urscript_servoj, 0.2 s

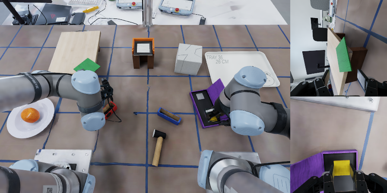R joints 76 -111 151 -130 -90 -205, 275 -307 57, 0 0 -100, -19 98 0, 35. L joints -102 -91 -135 -158 -124 256, 435 296 144, 85 39 -34, -31 -14 -94, 62. Camera 4 -2 725, 49 2 -87, 2 -100 -1
servoj([1.3227, -1.9395, 2.6328, -2.2748, -1.5668, -3.5742]) # right
rq_move(145) # right
servoj([-1.7776, -1.5801, -2.3531, -2.7601, -2.1722, 4.4718]) # left
rq_move(61) # left

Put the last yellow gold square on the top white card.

servoj([1.3304, -1.9690, 2.6151, -2.2296, -1.5670, -3.5661]) # right
rq_move(255) # right
rq_move(62) # left
